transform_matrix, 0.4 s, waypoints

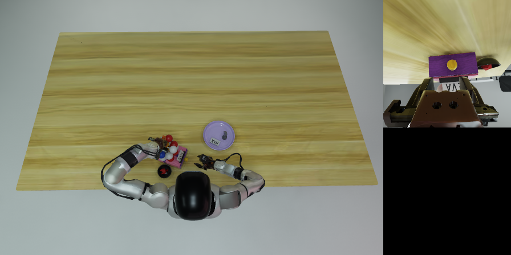R 213 -17 75, 33 78 -54, -90 43 7, 38. L 272 150 256, 48 -19 -85, -36 -93 0, 13. Camera -25 -7 1230, 36 2 -93, 1 -100 -2
right matrix: -0.288 -0.900 0.327 0.213 -0.461 0.430 0.776 -0.017 -0.839 0.073 -0.539 0.075; gripper: 0.038
left matrix: 0.799 -0.357 0.484 0.272 -0.304 -0.934 -0.188 0.150 0.519 0.003 -0.855 0.256; gripper: 0.013

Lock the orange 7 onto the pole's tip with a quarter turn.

right gripper: 0.039
left matrix: 0.804 -0.355 0.477 0.262 -0.305 -0.935 -0.181 0.154 0.510 0.000 -0.860 0.270; gripper: 0.029
